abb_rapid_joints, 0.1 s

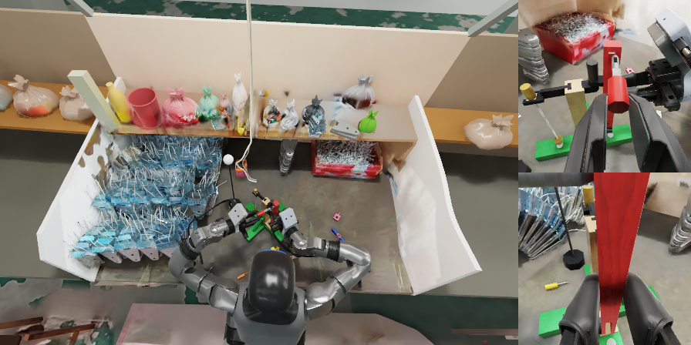R joints -83 -66 67 -40 99 11 -47, 312 0 187, 79 56 -26, 58 -82 -1, 16. L joints -46 71 10 -33 -101 59 1, 265 62 257, 55 -79 -26, -82 -57 1, 16. Camera -134 31 1120, 56 4 -83, 7 -100 1
T_ROB_R: MoveAbsJ [-83.1,-65.5,66.7,-40.4,99.2,11.1,-46.8], vmax, fine, tool0;
T_ROB_R: g_MoveTo 16.0;
T_ROB_L: MoveAbsJ [-45.8,70.8,9.7,-33.2,-101.4,59.3,1.1], vmax, fine, tool0;
T_ROB_L: g_MoveTo 15.9;

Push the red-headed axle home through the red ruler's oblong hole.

T_ROB_R: MoveAbsJ [-83.2,-65.6,66.7,-40.3,99.3,11.2,-46.2], vmax, fine, tool0;
T_ROB_R: g_MoveTo 0.5;
T_ROB_L: MoveAbsJ [-48.3,69.7,6.8,-33.0,-101.1,58.9,3.2], vmax, fine, tool0;
T_ROB_L: g_MoveTo 0.0;
